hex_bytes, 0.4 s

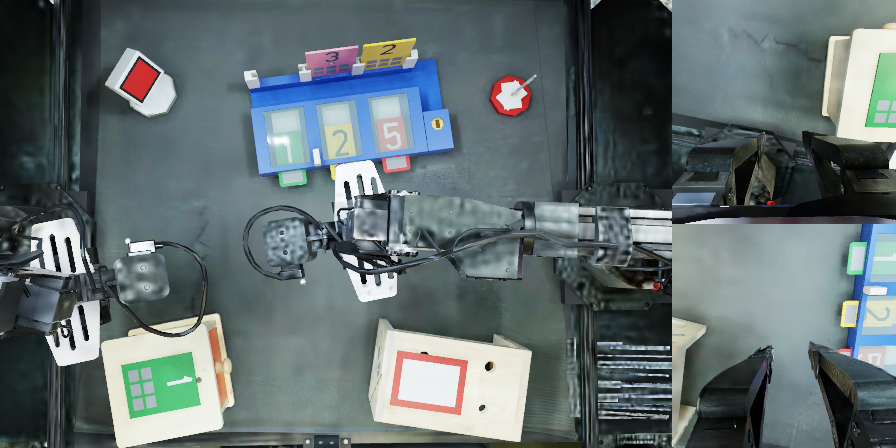R 33 660 17, -17 98 -3, -16 0 99, 27. L -282 648 -46, 0 100 -1, 20 0 -98, 29. Camera 853, 2 100 5, 100 -2 0

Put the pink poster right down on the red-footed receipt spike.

71AA247877F5797814903800800800800800800885
